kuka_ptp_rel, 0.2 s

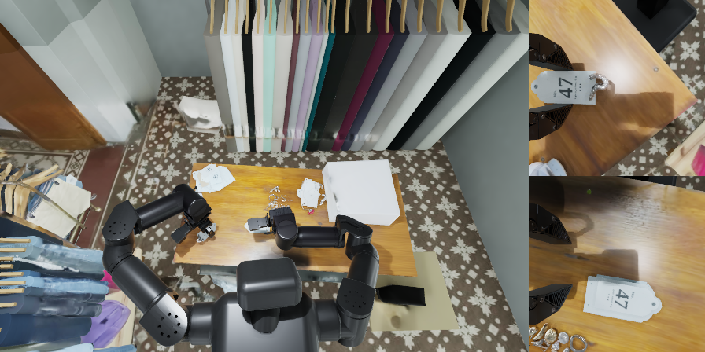R joints -61 -29 89 -118 29 79 85, 361 -65 41, 2 0 -100, 99 15 2, 55. L joints -98 50 -114 -101 -73 -69 -18, 373 260 44, 0 0 -100, 70 71 0, 47. Camera 11 6 1285, 46 -1 -89, -2 -100 1

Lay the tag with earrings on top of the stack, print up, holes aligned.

R: PTP_REL {A1 1.38, A2 -8.63, A3 0.97, A4 -9.90, A5 2.65, A6 -2.09, A7 0.90}
R: GRIP(56.0)
L: GRIP(41.7)
